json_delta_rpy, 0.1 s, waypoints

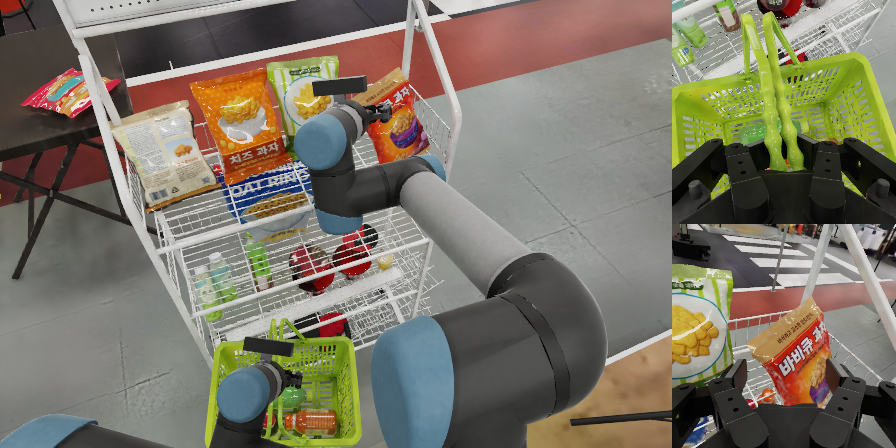R 862 -310 1095, 70 -58 -42, -54 -81 22, 70. L 563 5 701, 41 -23 -88, -50 -86 0, 0. Camera 160 24 1656, 60 -23 -77, -37 -93 -1

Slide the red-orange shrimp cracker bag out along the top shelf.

{"right": {"position": {"x": -3.6, "y": 5.2, "z": -9.2}, "rotation": {"roll": -1.0, "pitch": -0.9, "yaw": -4.0}, "grip": 0.82}, "left": {"position": {"x": 0.0, "y": 0.0, "z": 0.2}}}
